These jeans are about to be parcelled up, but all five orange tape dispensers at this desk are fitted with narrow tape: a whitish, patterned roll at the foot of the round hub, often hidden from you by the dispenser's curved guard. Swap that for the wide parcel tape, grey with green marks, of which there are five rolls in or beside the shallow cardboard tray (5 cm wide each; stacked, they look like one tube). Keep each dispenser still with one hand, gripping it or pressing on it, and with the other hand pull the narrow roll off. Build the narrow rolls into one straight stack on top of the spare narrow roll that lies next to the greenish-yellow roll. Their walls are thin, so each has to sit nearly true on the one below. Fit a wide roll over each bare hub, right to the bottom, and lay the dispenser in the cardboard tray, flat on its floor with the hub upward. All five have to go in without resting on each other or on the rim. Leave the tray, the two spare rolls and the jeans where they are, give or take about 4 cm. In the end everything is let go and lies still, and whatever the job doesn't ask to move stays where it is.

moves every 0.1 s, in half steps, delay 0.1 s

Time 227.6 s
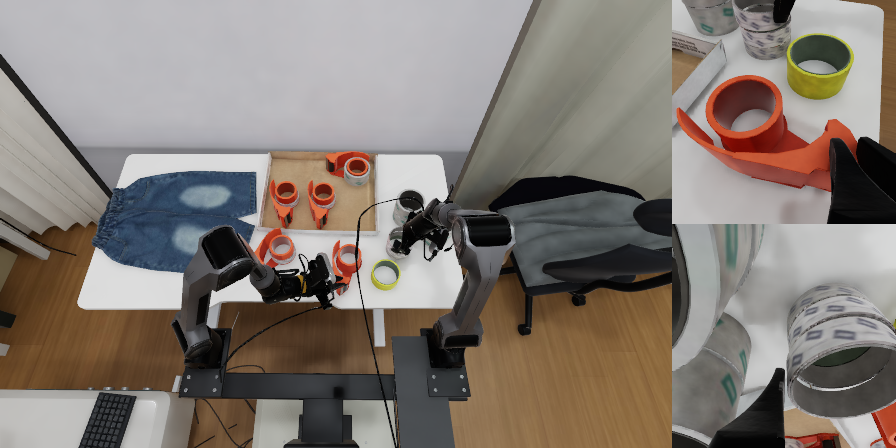C562 R551750371473595514451499413086 L506747333577557528535500406012

R499502496 L497504497
L498504499
L499504497
L499504497
L498504499
L498504499
L499502497
L496504499
L499504497
L498504499
L499504497
R500500500501500498515 L499504497
R500500500501500498515 L498504499
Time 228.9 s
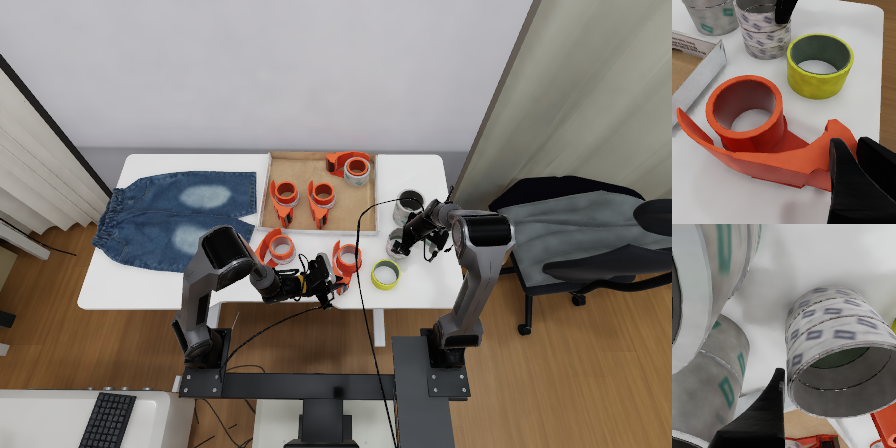C562 R551751370473595514451499413087 L506747333577557528535500406012

R500500500500500500512 L499504497
L498502499
L496504499
L499504497
L498504499
R500498500 L499504497
R500496500 L499504497
R500486500 L496504499
R502478501 L498504499
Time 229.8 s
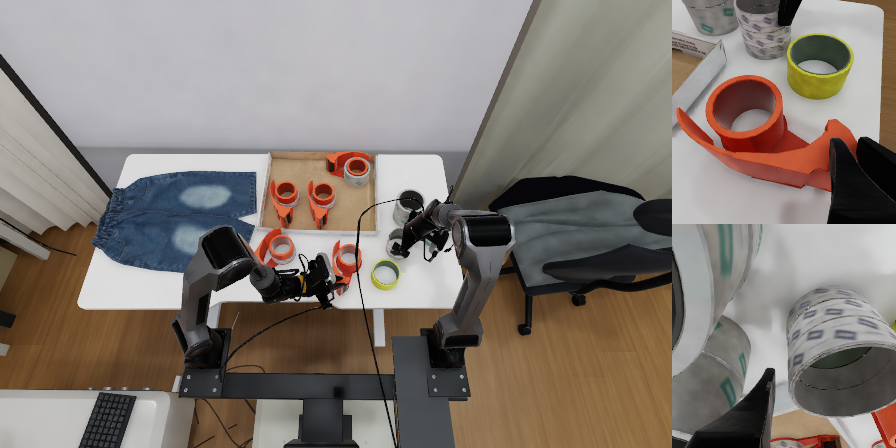C562 R552751370473595514451499413100 L506747333577557528535500406012

R500460500 L498504499
R498448499
R506436513503490497500 L498504499
R514430524509482493500 L498502499
R536432541513462481500 L499504497
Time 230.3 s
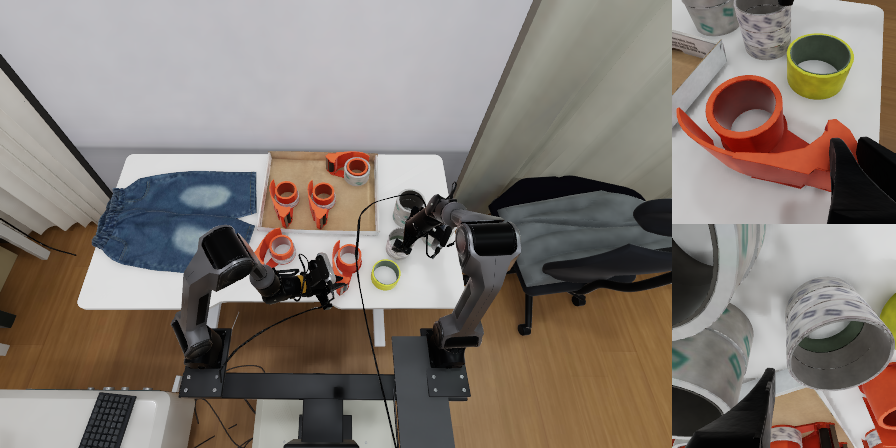C562 R552743371474595514453500412100 L506747333577557528535500406012

R557436553517450472500 L498504499
R582448556514434462500 L498504499
R598458551510426455500 L499504497
R610476538498426452500 L498504499
R613492524488430451500 L498504499
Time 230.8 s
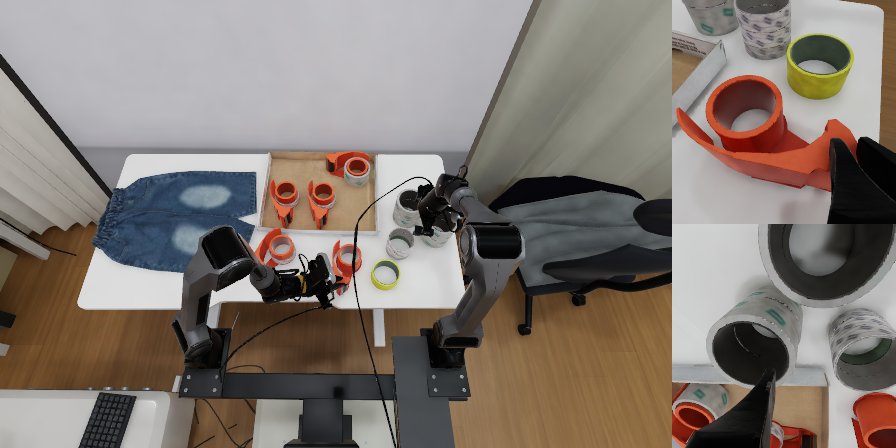C562 R562733380485597517486515402100 L506747333577557528535500406012

R603502510484442458500 L498502499
R591506501481452465500 L499504497
R568506499484466475500 L498504499
R550504497487476483500 L497504497
R530500500493486489500 L498504499
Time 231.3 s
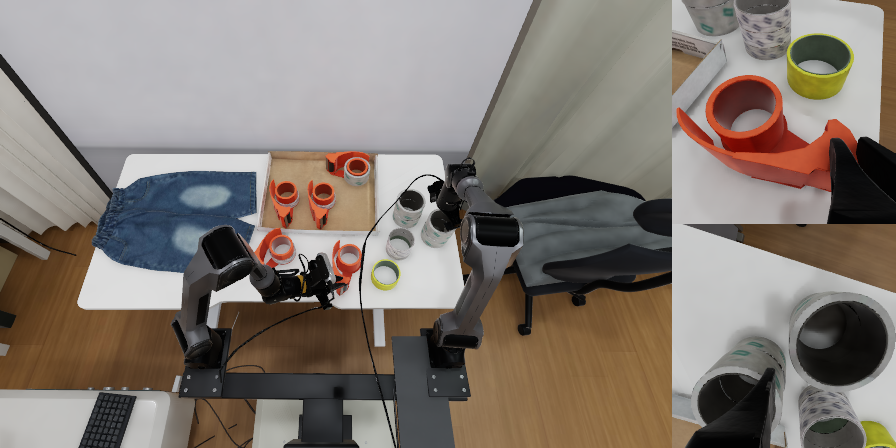C562 R581734383507600506529503404100 L506747333577557528535500406012

R518498502496492494500 L499504497
R511496504 L499504497
R509496503 L498504499
R508494503 L498504499
R508494503 L499502497
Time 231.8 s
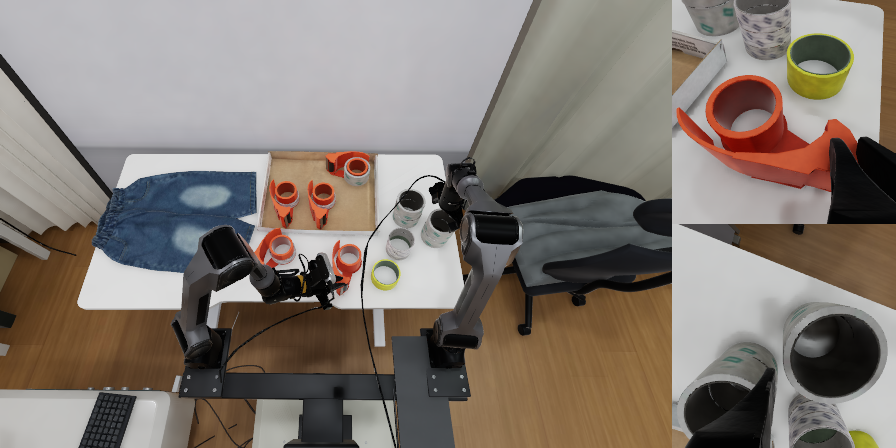C562 R583734382510599504533501406100 L506747333577557528535500406012

R506496502 L496504499
R504498499 L498504499
L498504499
L496504499
L499502497
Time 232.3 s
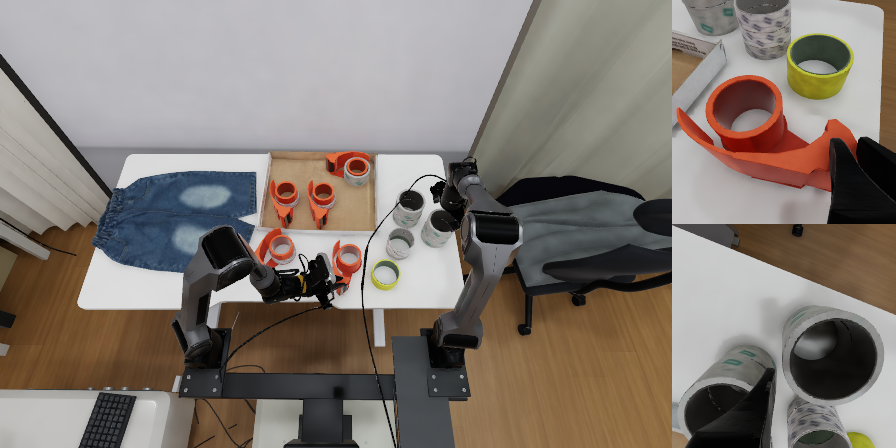C562 R584734383511599504533500406100 L506747333577557528535500406012

L499504497
L498504499
R500514500 L498502499
R503528499 L499504497
R503534499 L498504499
R501534498 L498504499
R500530500 L499504497
R499528502 L499504497
R499528502 L498504499
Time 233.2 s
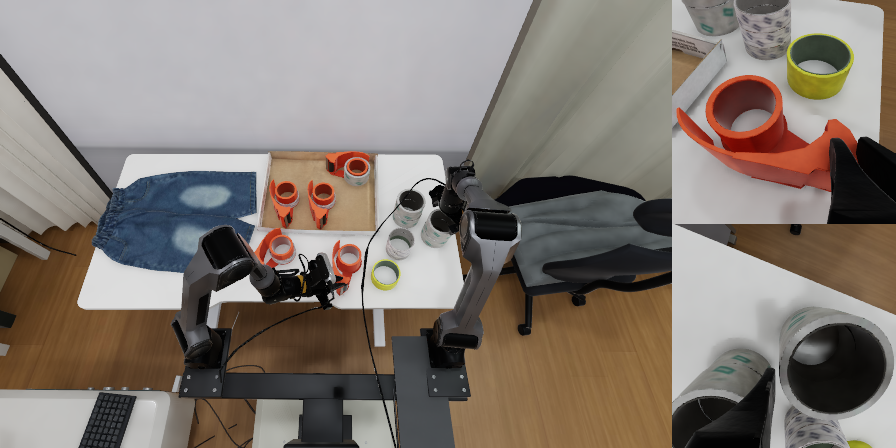C562 R585738382511599502534499406100 L506747333577557528535500406012

R500530500 L499502497
R498528499 L499504497
R498520499 L496504499
R498520499 L498504499
R498520499 L498504499
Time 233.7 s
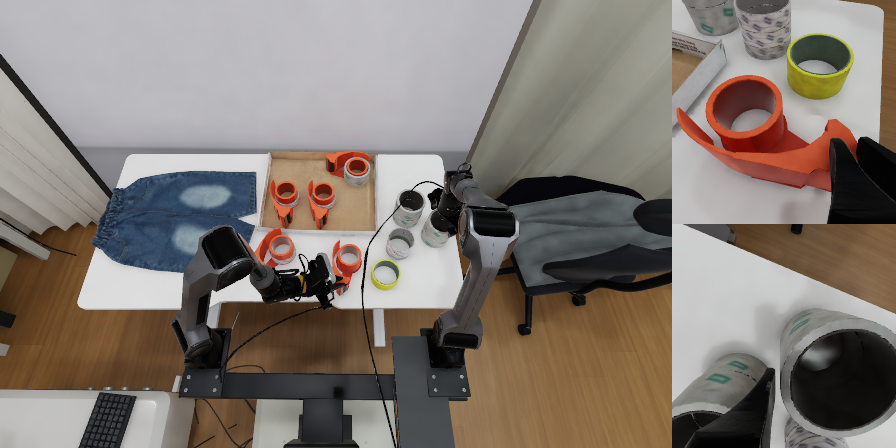C562 R585742382511599503535499406100 L506747333577557528535500406012

R498524499 L499504497
R499522497 L498504499
R499516497 L498504499
R498510499 L499502497
R498508499 L498504499
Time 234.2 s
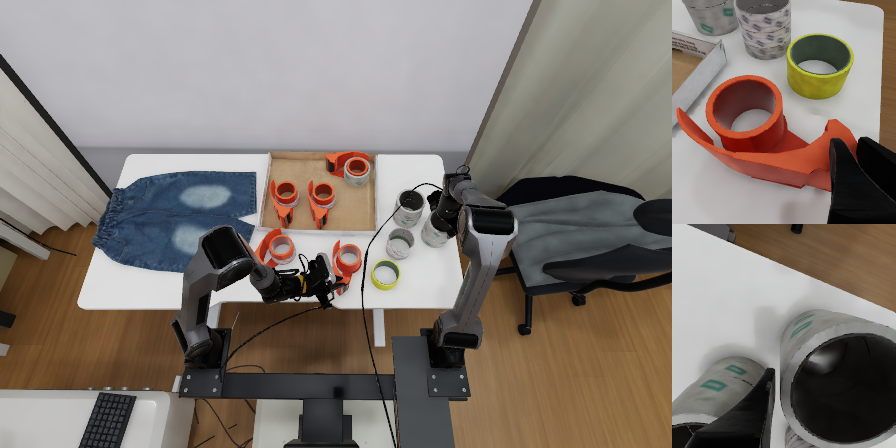C562 R585745382511599503535499406100 L506747333577557528535500406012

R498506499 L498504499
R498506499 L499504497
R499504497 L498504499
L499502497
L499504497
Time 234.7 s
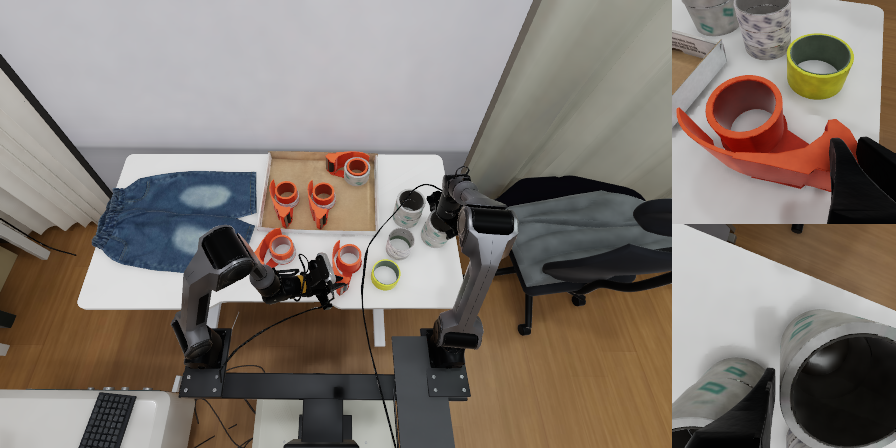C562 R585746382511599503534499406100 L506747333577557528535500406012

L496504499
L497504497
L498504499
L498504499
L499504497
R500500500500500500471 L497484497
R499500502500500500471 L496466499
R500500500500500500479 L490452511501496504500
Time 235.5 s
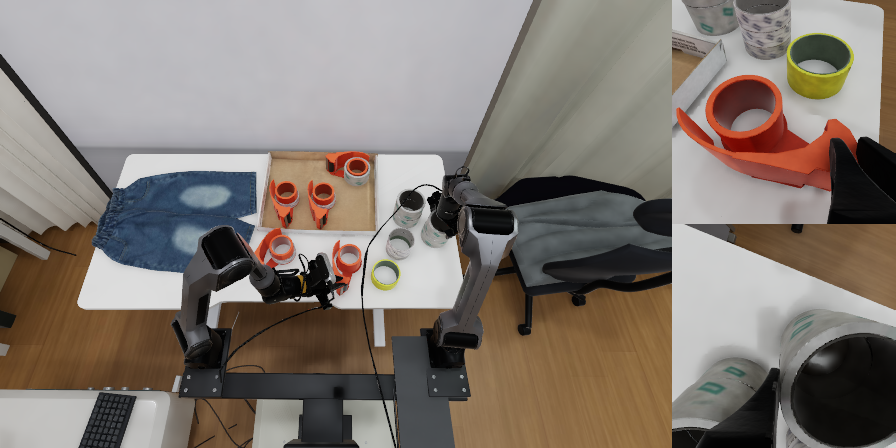C562 R585746382511599503534499406093 L505747333576558528535500406012

R500500500500500500479 L483440528504492501500
R500500500500500500479 L466432564508480501500
L451426599511468498500
R500480500 L426418626514458497500
R500462500 L407416638515452499500
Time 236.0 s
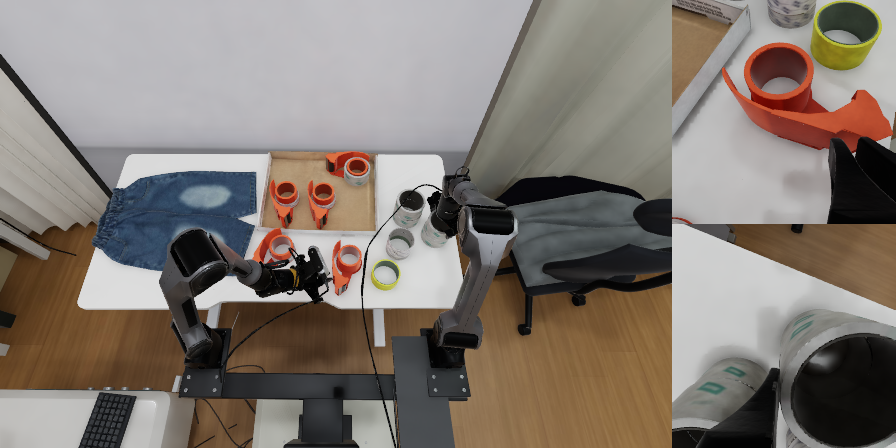C562 R585746382511599503534499406093 L496745336565569531541502409012

R486446491502490501490 L389414634516448502500
R473432486504478501490 L377416626516448504500
R444438467505452504490 L373414609514448503500
R420454445501432504490 L369412597513448500500
R405470440500416506490 L384414579513454498500
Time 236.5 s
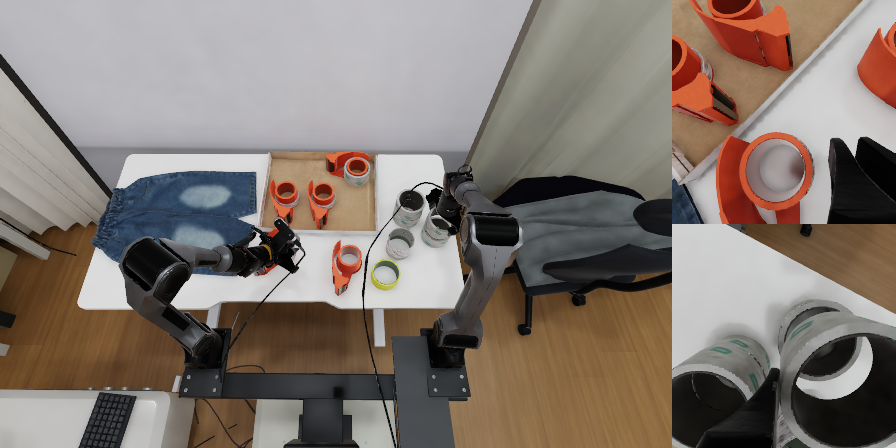C562 R581737379510599506547501412093 L468738358540577550571509430012

R401478445502408505490 L399418565514460497500
R404480461509404505490 L429424553517472495500
R404480471513402505490 L453430547517480494500
R406482483515402505490 L477436545520488492500
R408482490518404504490 L494438545522492491500
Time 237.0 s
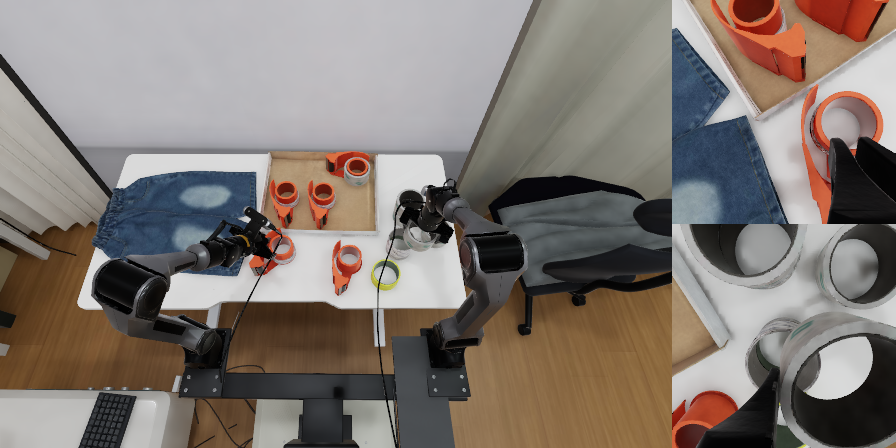C562 R562734367501599510590503457093 L449734362524581554584511446012

R407484493520404503490 L503440544525496490500
R405484497520404503490 L506440543525496490500
R404486499523404502490 L506440543525496490500
R404486501523404500490 L506440543525496490500
R400486500525404501490 L506450536520498492500
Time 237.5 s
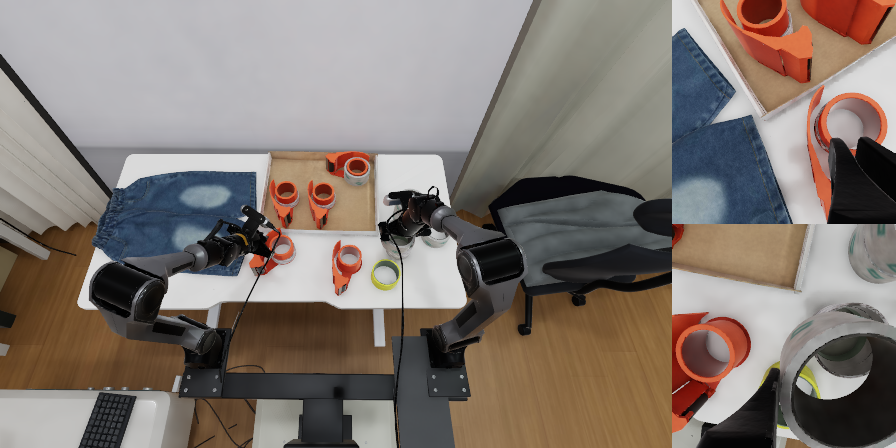C562 R544733364490598517597506523093 L449731364524579556585511448012

R398488499525406501490 L506466525515498495500
R400492493526406499490 L502484511508500496500
R400496489526408499490 L501494504
R413498483524416498490
R423500476522424499490
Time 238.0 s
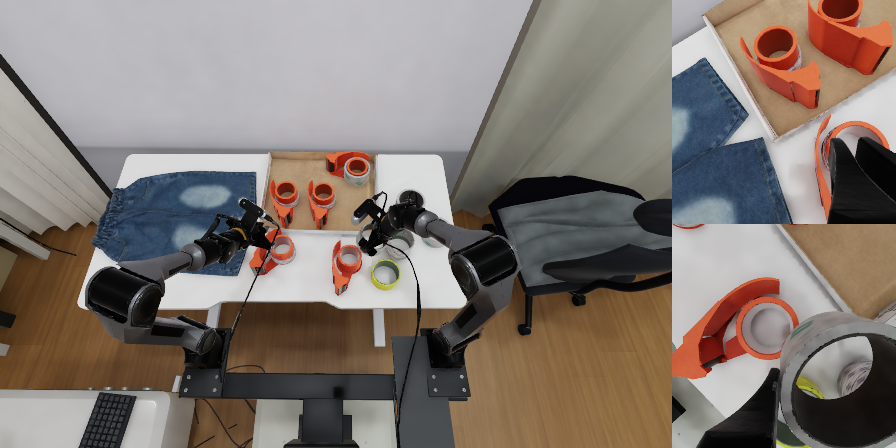C562 R526733362478595520562497578093 L449726368526574563585513449012

R441510476517442500490
R454520475513454500490
R466524481508472501490
R474522489506484502490
R480514497503494503490
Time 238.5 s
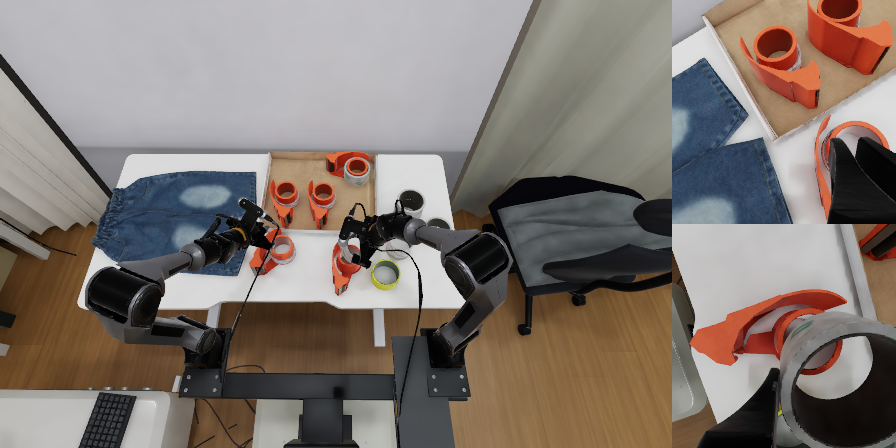C562 R517736357473594519531490594093 L449726368526574562585512449012

R484508498
R487502502
R489498502
R490496503
R490496503
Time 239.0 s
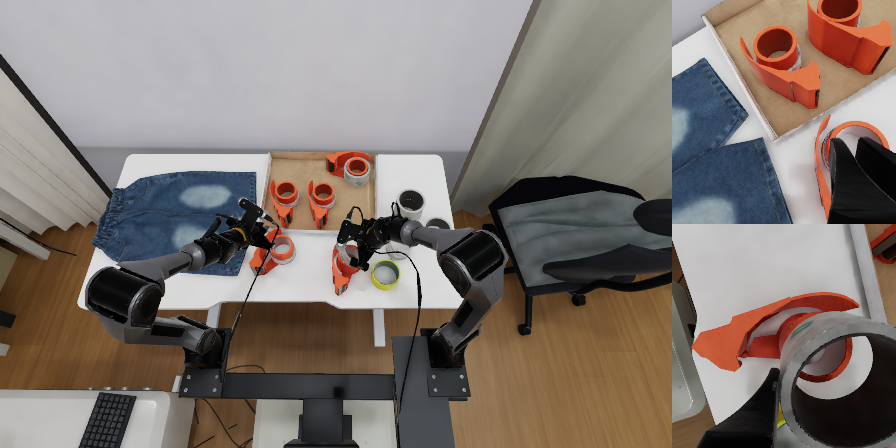C562 R516739356472594519529490595093 L449726368526574562585512449012

R490496503
R490496503
R493496502
R495498502
R497498503
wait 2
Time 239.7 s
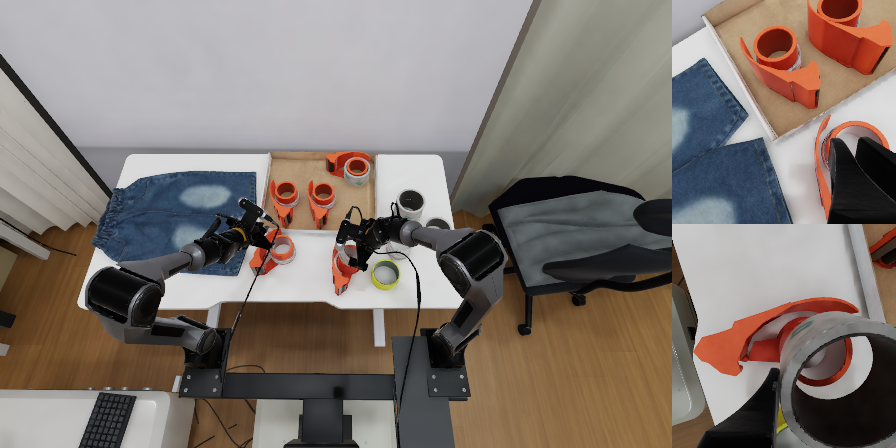C562 R515739356471594519529489595093 L449726368526574562585512449012

R499500497
R498504495
R496506492
R499506491
R502512490
R503518492
R503522497
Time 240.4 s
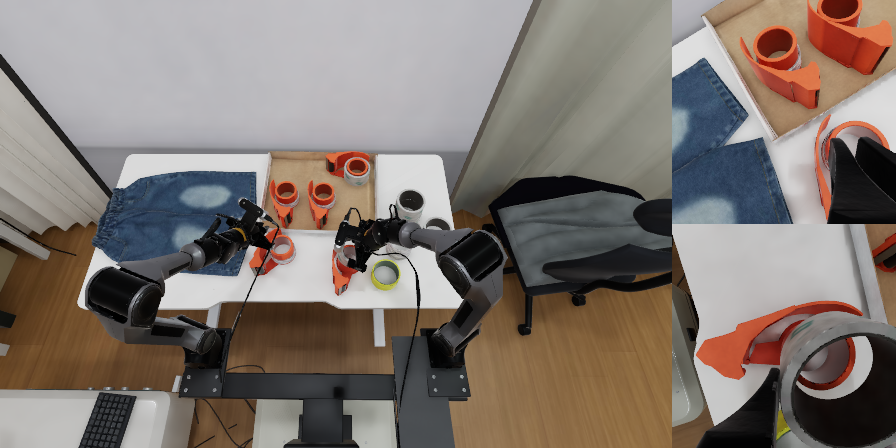C562 R514739355470593520529489595093 L449726368526574562585512449012

R503524499
R501522498
R500520500
R500518500
R498516499
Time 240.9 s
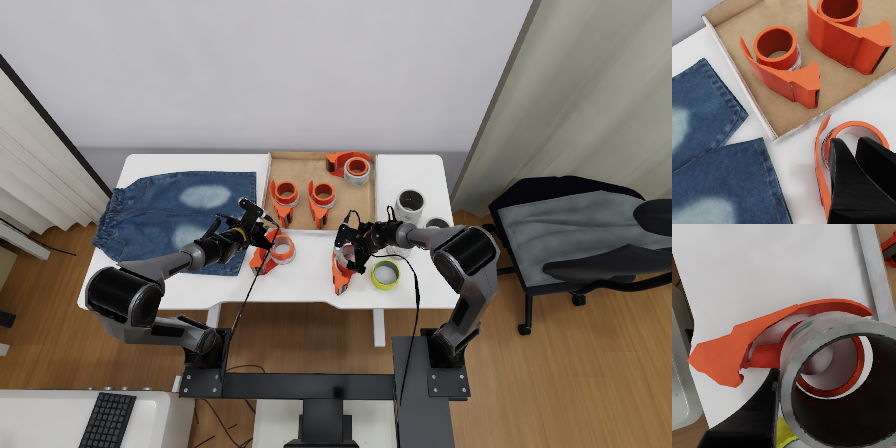C562 R514743355470593520529489595093 L449726368526574562585512449012

R498512499497498497490
R497510501494498493490
R497506503493498491490
R497504503490500488490
R499504502488500485490
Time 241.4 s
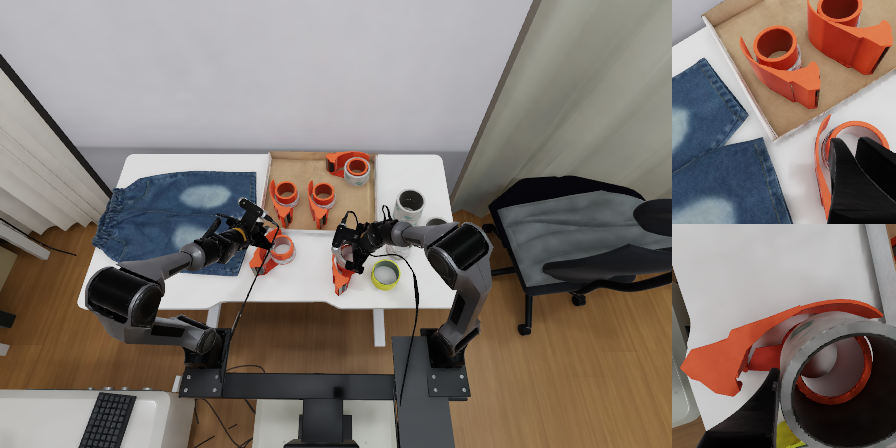C562 R513746356473595518528490595093 L449726368526574562585512449012

R500504500487500484490
R500504500487500484490
R500504500487500484490
R503502499491500488490
R503500497494502493490
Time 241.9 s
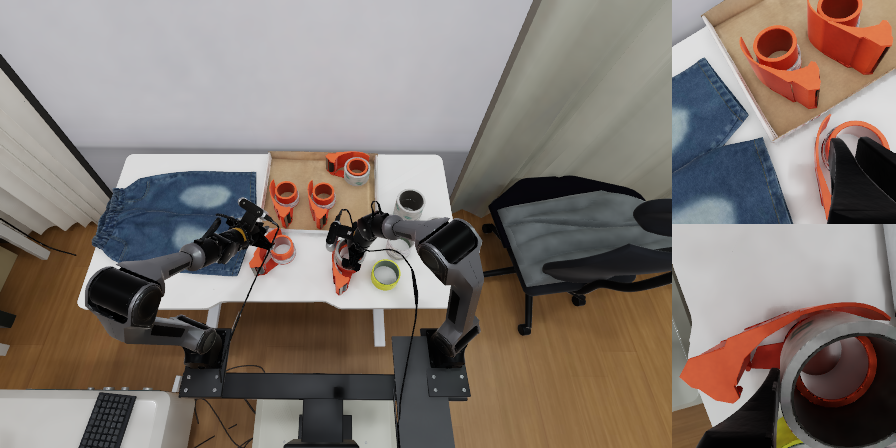C562 R512747357481598510527495596093 L449726368526574562585512449012

R505500498
R505500498
R505498498
R503498499
hold
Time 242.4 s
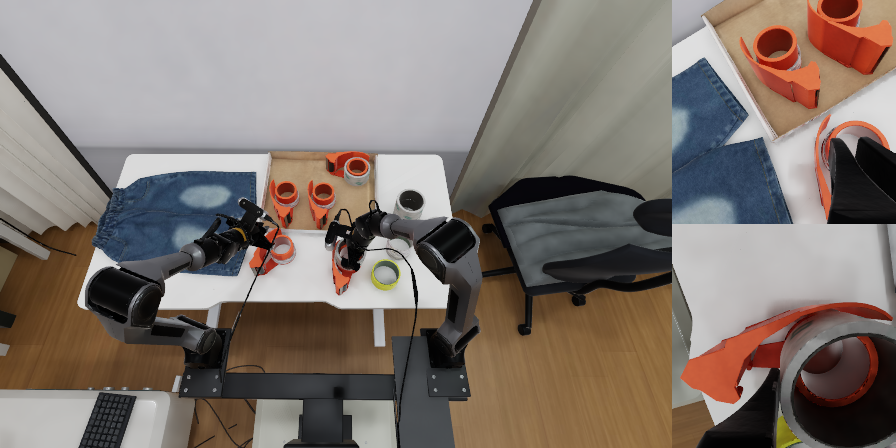C562 R512747356483598509528496596093 L449726368526574562585512449012

hold
hold
hold
R499506502496500494490
R497512503493500489490
R497526503493500489490
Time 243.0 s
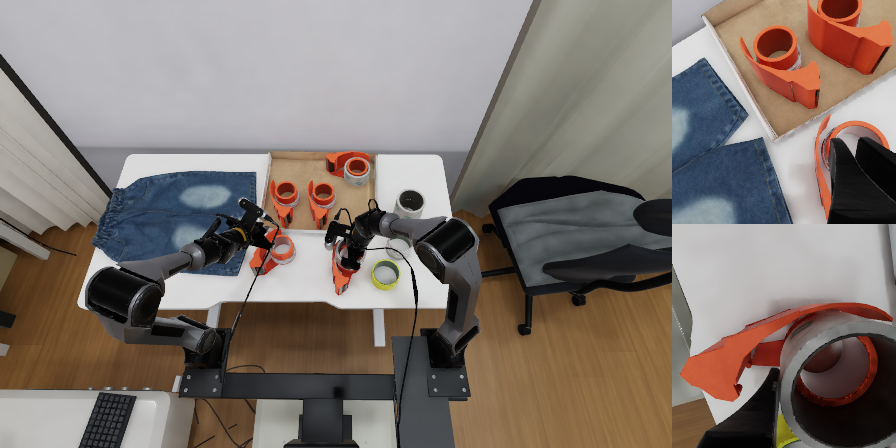C562 R512747357485599508528497596093 L449726368526574562585512449012

R497536501495498492490
R498546499495498496490
R497550501
R495542502
R493534506
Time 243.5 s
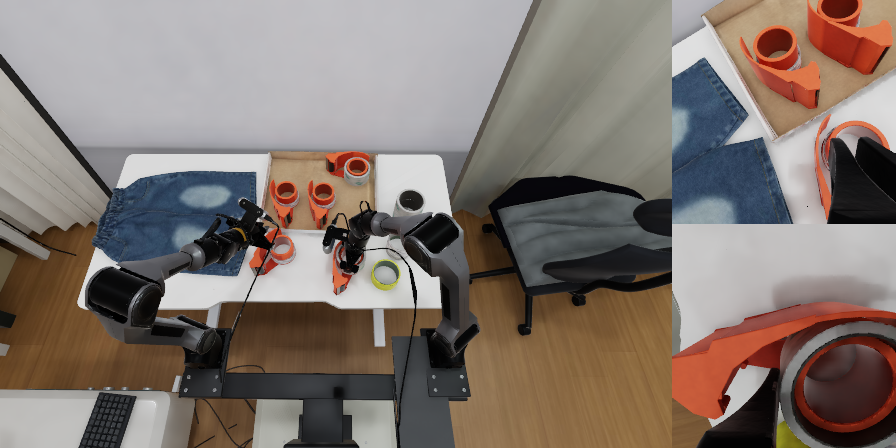C562 R512755356491600503527500596093 L449726368526574562585512449012

R494518504
R497510503
R497504503
R497504501
hold
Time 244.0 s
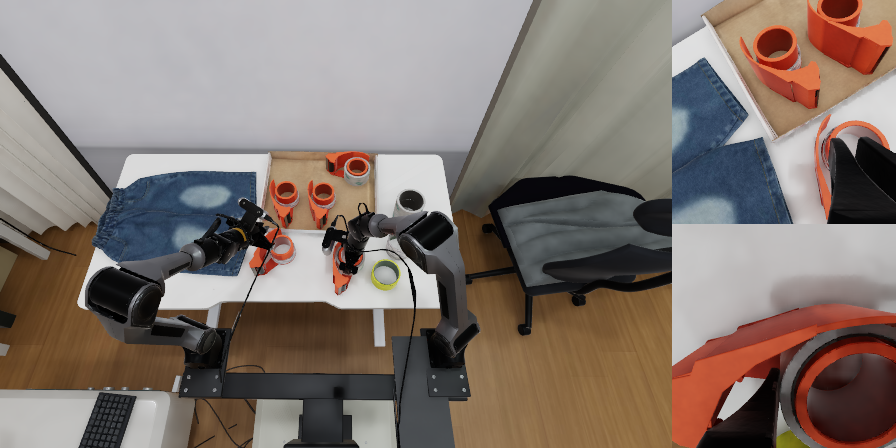C562 R512758357491600503527500596093 L449726368526574562585512449012

hold
R500502500502500501514
R501502498502500501508
R503502499500502500507
R503502497
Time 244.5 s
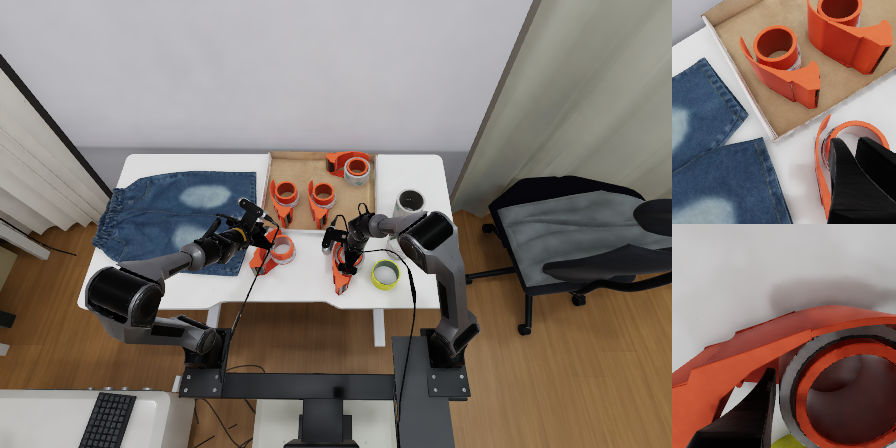C562 R511758357489599504527499596099 L449726368526574562585512449012

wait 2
R501498496
R501496498
R501480498
R501462498
R501436498500498500500
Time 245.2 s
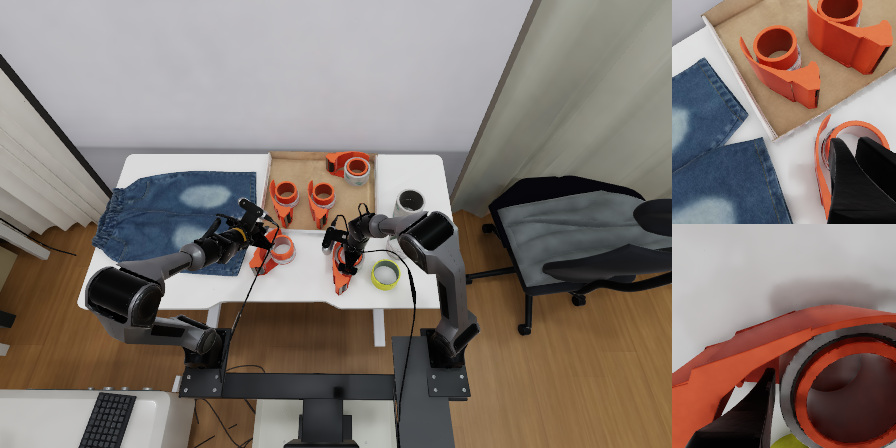C562 R511757357489599504528499596100 L449726368526574562585512449012

R499418502502496501500
R486416514506474500460
R475420527511454498460
R467436533515430495461
R465446532515416493480
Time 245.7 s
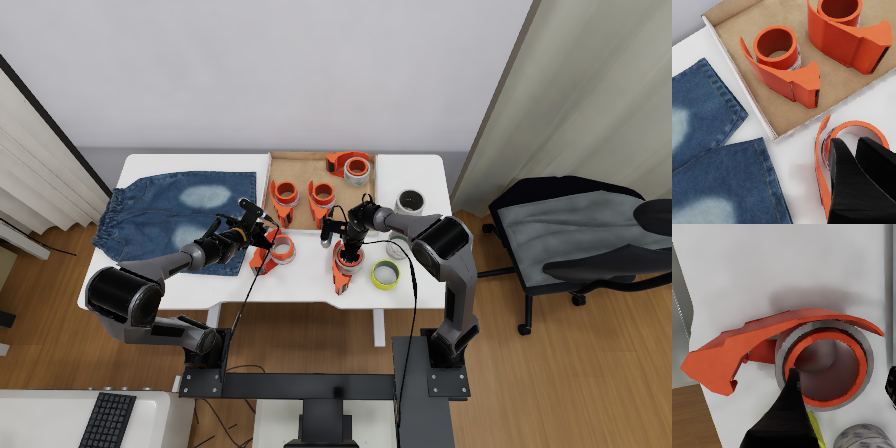C562 R509744359488599505515496599060 L449726368526574562585512449012

R471464528513410488492
R475480521510408484500
R485498512505410481500
R492508505501414479500
R496512501498426482500
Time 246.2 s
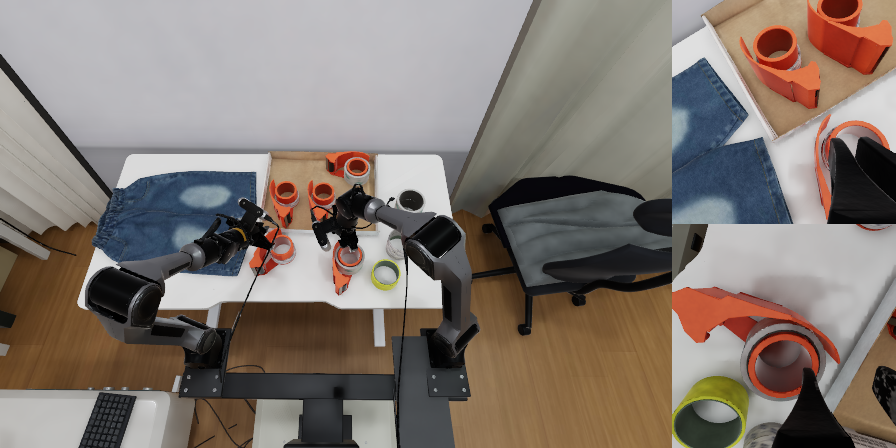C562 R504739364491599506457491590047 L449726368526574562585512449012

R499514497495438483500
R501512498496454488500
R501510498497466490500
R500504500498480493500
R499500502499488496500
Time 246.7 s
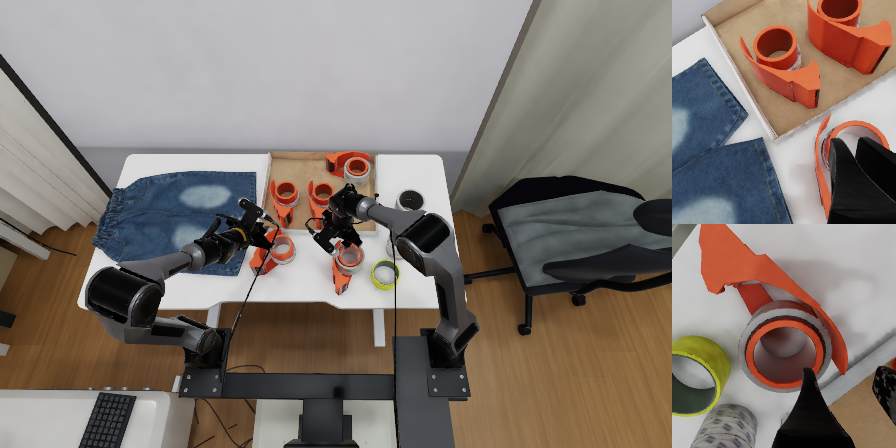C562 R504742364498600501429497570047 L449726368526574562585512449012

R499498502499494497500
hold
hold
hold
hold
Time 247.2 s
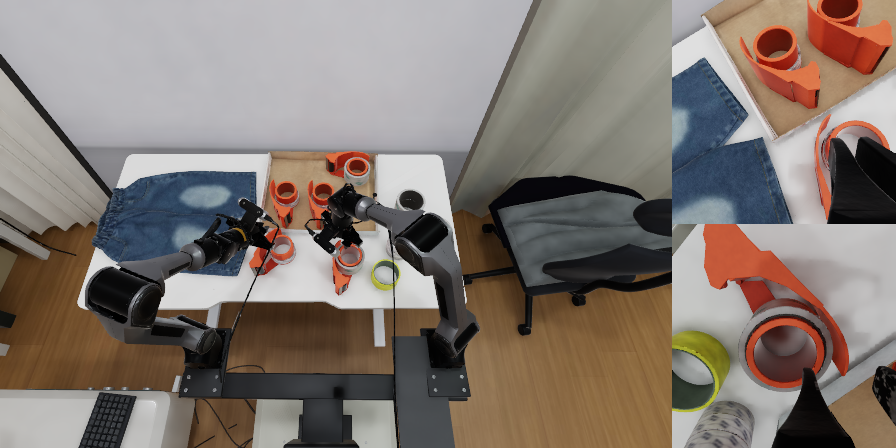C562 R504742364498600501427498568047 L449726368526574562585512449012

hold
hold
hold
R500514500
R502530501502498501500
R501544503
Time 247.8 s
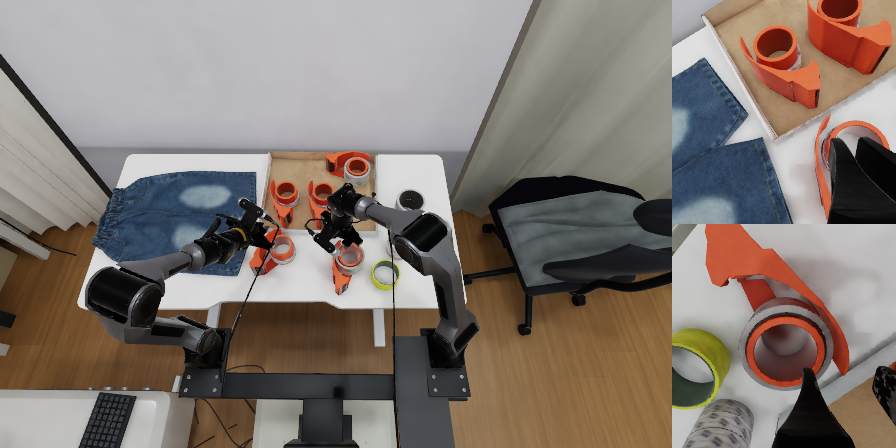C562 R504742364499600500426499568047 L449726368526574562585512449012

R499554502
R499560502
R499560502
R499552502
R501544503
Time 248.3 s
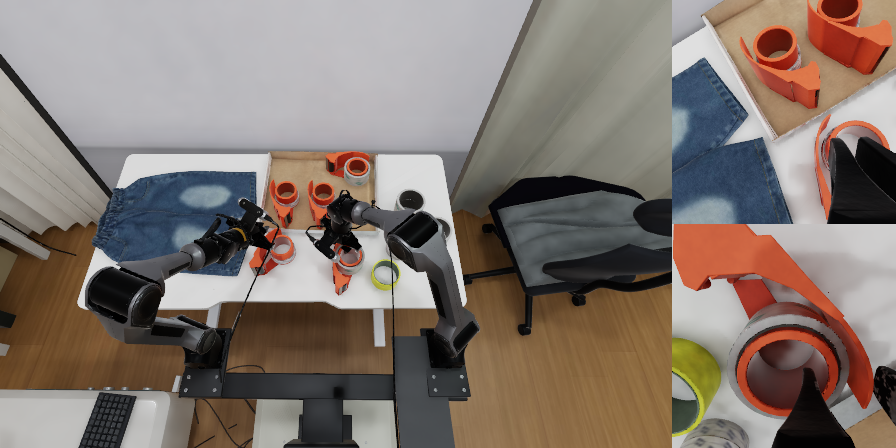C562 R504751364500600500426499567047 L449726368526574562585512449012

R502528501
R502516501
R502508501
R502506501
R502506501
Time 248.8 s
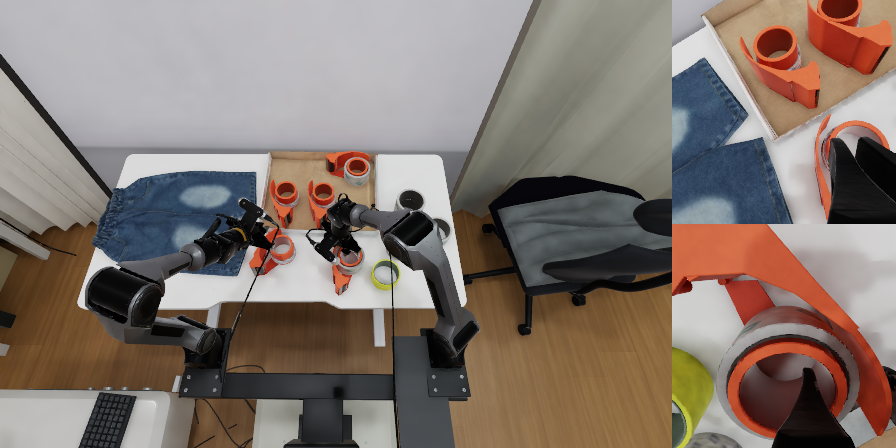C562 R504756364499600501425499567047 L449726368526574562585512449012

R504506501
R504504499500500500461
R503504499500500500461
R502502501500500500476
R502502501500500500482
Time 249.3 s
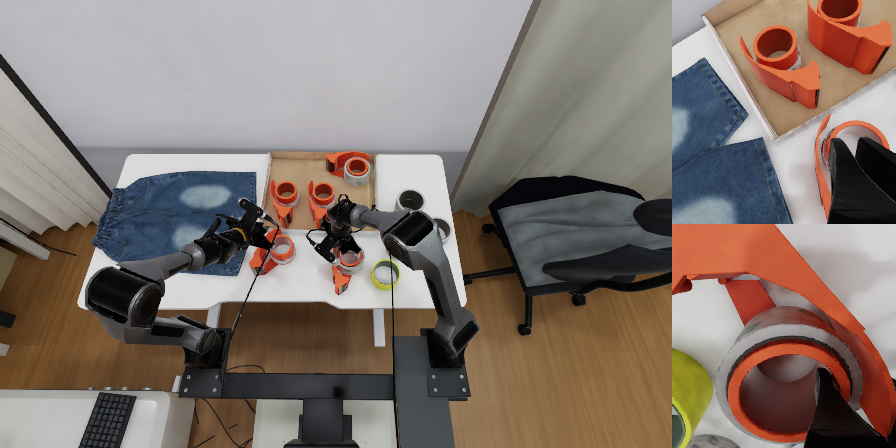C562 R504757364499600501425499566027 L449726368526574562585512449012

R500500500500500500483
R500500500500500500483
R500482500
R501464498
R499442508501516503490
R497422520504530506490
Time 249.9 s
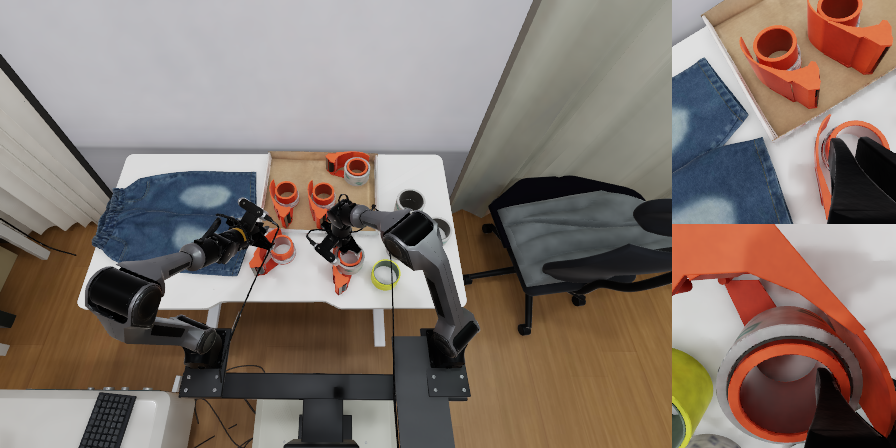C562 R504756364499600501425499567026 L449726368526574562585512449012

R493412536507556509490
R490410552510574514490
R489412558510588519490
R493416561510594521490
R498422559508596520490
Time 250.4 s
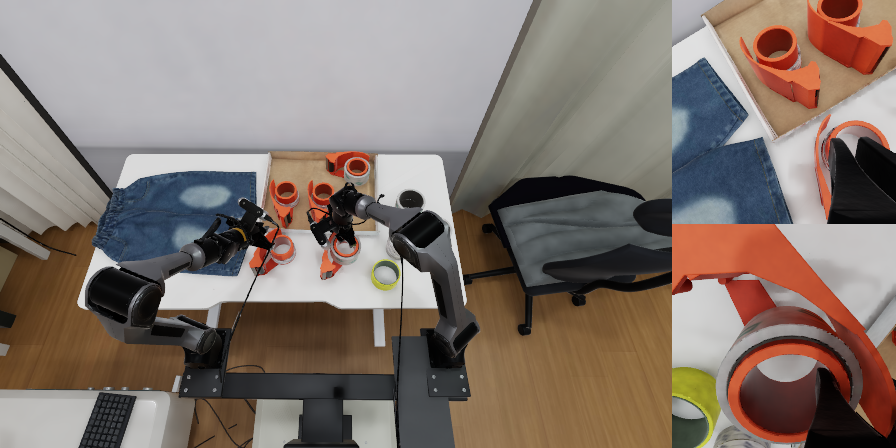C562 R503745370496600506452493588026 L449726368526574562585512449012

R500424558505596521490
R503428555503596522490
R506432553503596522490
R508438548501598522490
R511442546499598521490
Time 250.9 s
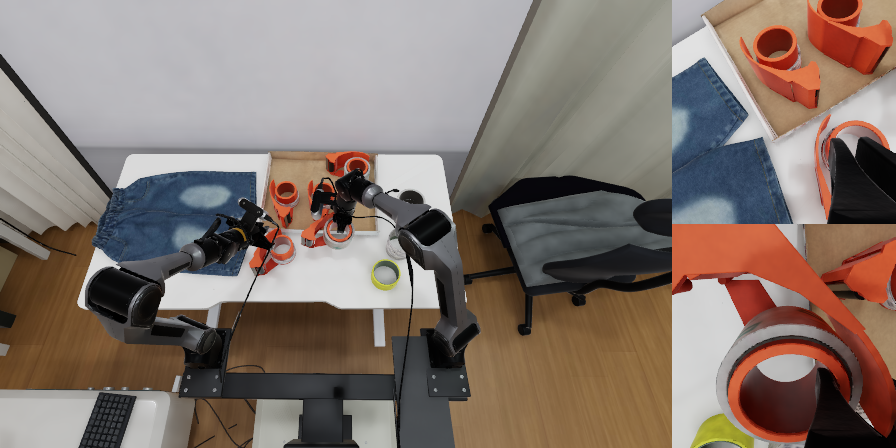C562 R504737380492599513516488598026 L449726368526574562585512449012

R514448543496596522490
R516454542496596522490
R520464537495596519490
R522472534493598519490
R524480528489596517490
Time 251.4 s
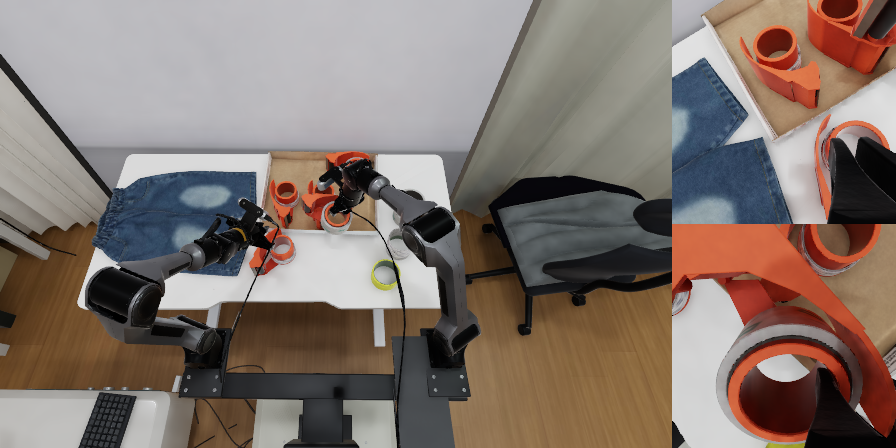C562 R509732387492599515578497563026 L449726368526574562585512449012

R525486524490596516490
R528494521489596513490
R530498517489598513490
R531504514488598510490
R534508512486598508490
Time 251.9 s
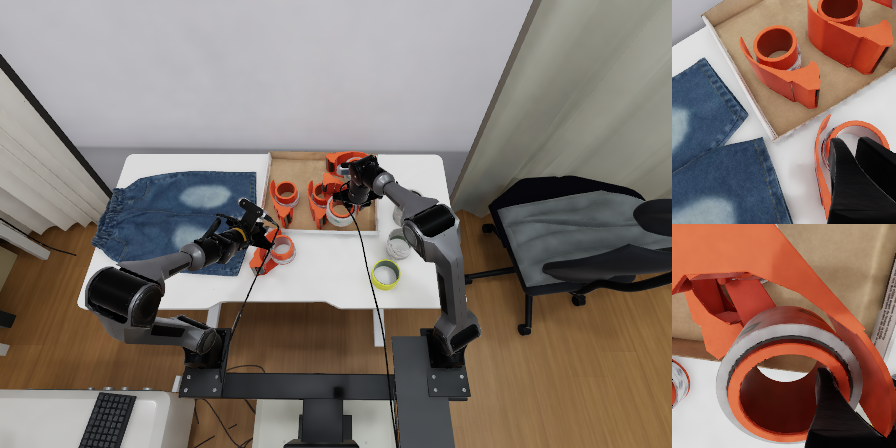C562 R515736390496599510600504502026 L449726368526574562585512449012

R533512508487594506490
R532514505488590504490
R526512503490578503490
R523508502490566503490
R515502501493548502490
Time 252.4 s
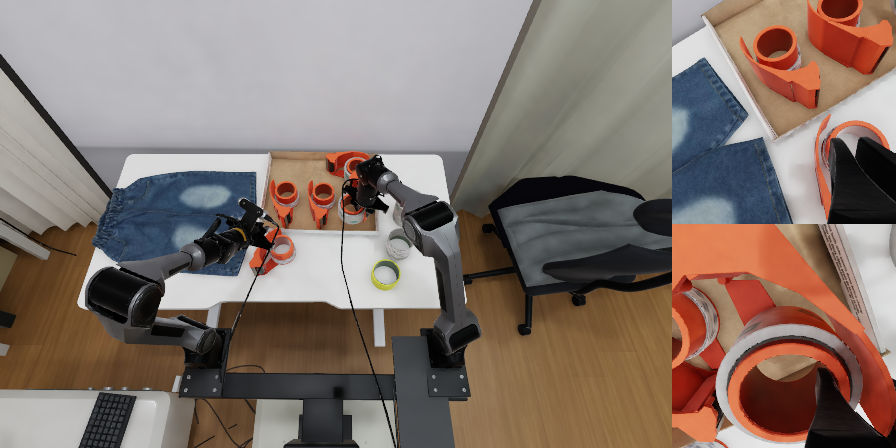C562 R523743390500600502584501445026 L449726368526574562585512449012

R511496500495536502490
R503488503499522502490
R499482504501512503490
R498482506501506503490
R498482506
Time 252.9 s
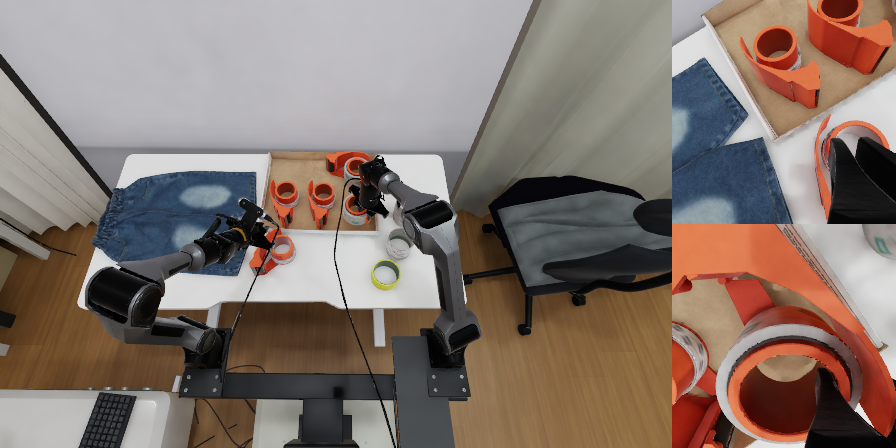C562 R525745389501600499573498431026 L449726368526574562585512449012

R496480505
R496480505
R498480506
R497484508
R498486506
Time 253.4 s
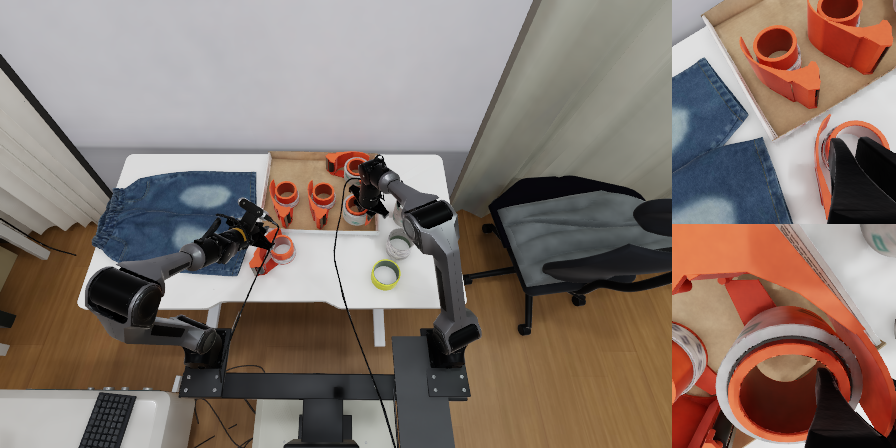C562 R525745389501600498572498431026 L449726368526574562585512449012

R498490506
R499494502
hold
hold
hold
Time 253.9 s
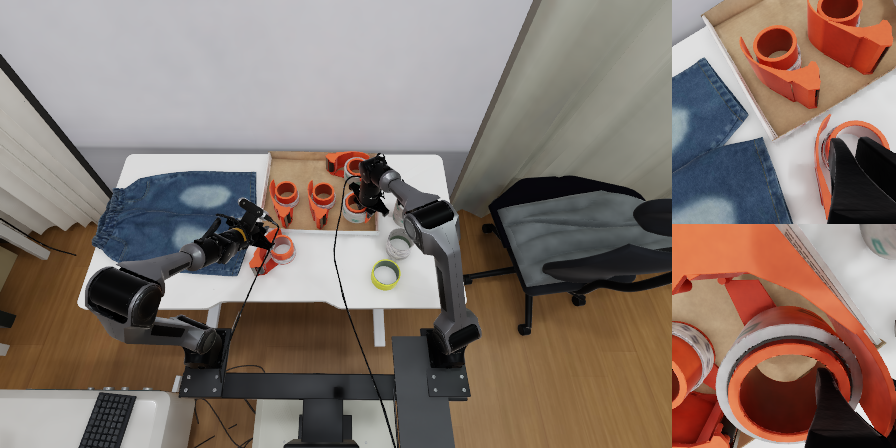C562 R524743390500600499572499430026 L449726368526574562585512449012

hold
R500518500
R501536503
R501554503
R502572501
R501572498
R501564498
R500544500
